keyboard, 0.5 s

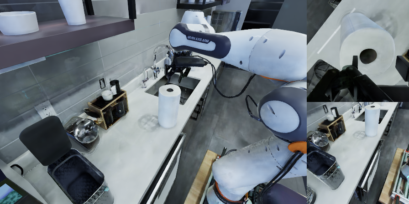R 117 398 709, -15 99 8, -97 -13 -19, 62. Camera 757, 0 61 79, 100 0 0

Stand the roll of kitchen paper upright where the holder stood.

-
